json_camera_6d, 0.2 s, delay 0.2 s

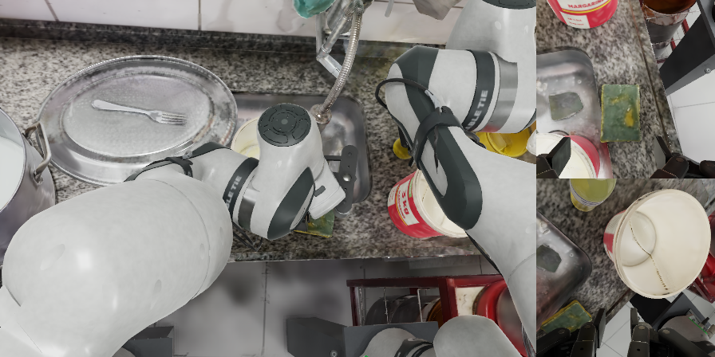R 292 -27 788, 2 54 84, 75 54 -37, 30. L 83 44 855, 18 33 93, -18 94 -30, 86. Camera 1084, 16 -25 -96
{"right": {"position": [0.292, -0.027, 0.788], "rotation": [0.657, -0.639, 0.399, 0.753, 0.543, -0.372], "gripper": 0.030}, "left": {"position": [0.083, 0.044, 0.855], "rotation": [0.968, 0.109, -0.228, -0.176, 0.938, -0.299], "gripper": 0.086}}

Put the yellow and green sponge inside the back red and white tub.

{"right": {"position": [0.292, -0.027, 0.788], "rotation": [0.657, -0.640, 0.398, 0.753, 0.542, -0.373], "gripper": 0.030}, "left": {"position": [0.105, 0.072, 0.903], "rotation": [0.968, 0.099, -0.229, -0.163, 0.946, -0.279], "gripper": 0.086}}
